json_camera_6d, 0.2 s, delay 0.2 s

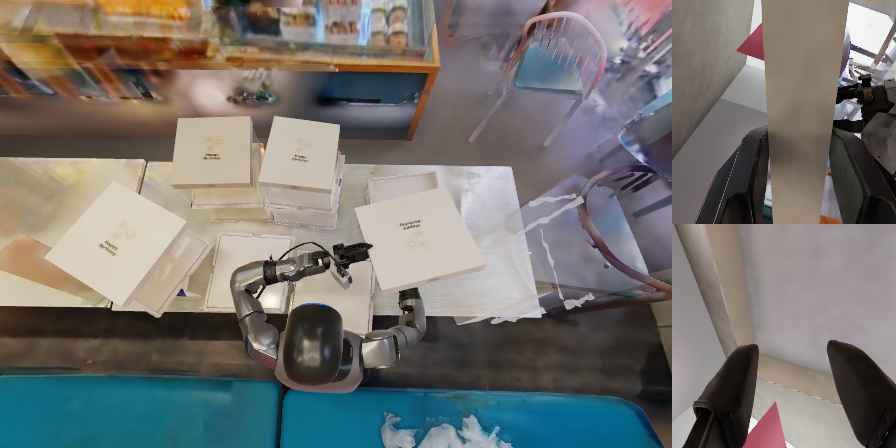R 241 -11 929, 9 -85 -52, 10 53 -84, 40. L 87 69 851, 97 -24 -2, 16 58 80, 30. Camera 1150, 1 -35 -94
{"right": {"position": [0.241, -0.011, 0.929], "rotation": [-0.990, -0.021, -0.136, 0.105, 0.530, -0.841], "gripper": 0.040}, "left": {"position": [0.087, 0.069, 0.851], "rotation": [0.177, 0.783, -0.597, 0.159, 0.575, 0.802], "gripper": 0.030}}

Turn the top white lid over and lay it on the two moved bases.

{"right": {"position": [0.245, -0.014, 0.938], "rotation": [-0.992, -0.042, -0.123, 0.087, 0.487, -0.869], "gripper": 0.040}, "left": {"position": [0.066, 0.081, 0.855], "rotation": [0.130, 0.827, -0.546, 0.193, 0.519, 0.833], "gripper": 0.000}}
